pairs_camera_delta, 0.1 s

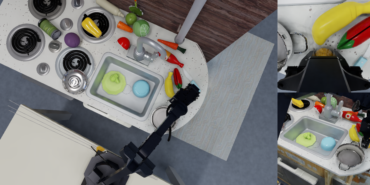R 166 23 827, 0 12 99, 46 -88 10, 37. Camera 905, 0 -10 -99

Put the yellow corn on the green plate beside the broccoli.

position x=+0 y=+0 z=+0 grip=-37
